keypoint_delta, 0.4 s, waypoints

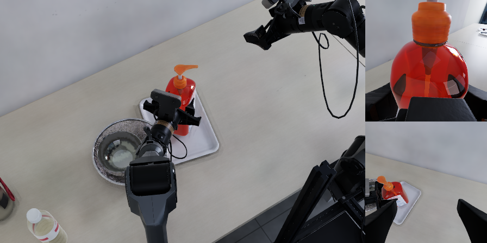R 182 785 739, -59 64 49, 64 0 76, 99. L -19 1034 690, 32 28 91, 94 0 -33, 68. Camera 1194, -1 86 51, 100 1 0

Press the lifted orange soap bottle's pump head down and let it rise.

R500500500497500497503500504 L500506500531497489472499511
